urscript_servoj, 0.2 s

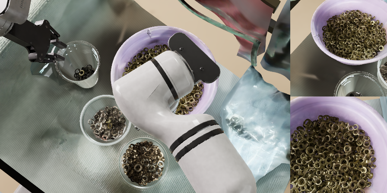R joints 65 93 -140 -78 -115 -77 256, 357 -117 147, 12 -1 -99, -19 -98 -1, 4. L joints -29 -75 123 106 111 60 -169, 331 141 195, 24 -40 -88, -87 -50 0, 25. Camera 227 -156 800, 20 14 -97, 57 -82 1
servoj([1.1276, 1.6247, -2.4511, -1.3543, -1.9990, -1.3402, 4.4625]) # right
rq_move(239) # right
servoj([-0.5131, -1.3077, 2.1423, 1.8451, 1.9338, 1.0398, -2.9543]) # left
rq_move(155) # left

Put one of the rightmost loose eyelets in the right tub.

servoj([1.0770, 1.5914, -2.4895, -1.5622, -2.0578, -1.3736, 4.5872]) # right
rq_move(255) # right
rq_move(153) # left
